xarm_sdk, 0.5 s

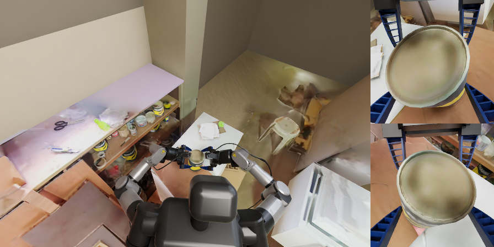R 443 -46 113, 17 76 -63, 96 3 29, 102. L 445 32 108, 17 -78 -60, -96 0 -28, 102. Camera -99 68 1169, 63 2 -77, 7 -100 3
right.set_servo_cartesian([442.6, -46.4, 113.4, 155.6, -46.2, 109.8])
right.set_gripper_position(845)
left.set_servo_cartesian([444.8, 31.9, 108.0, -155.3, -48.7, -109.0])
left.set_gripper_position(847)

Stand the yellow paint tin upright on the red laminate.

right.set_servo_cartesian([442.0, -58.0, 113.1, 155.6, -46.1, 109.8])
right.set_gripper_position(850)
left.set_servo_cartesian([445.1, 44.1, 108.3, -155.4, -48.6, -108.9])
left.set_gripper_position(850)
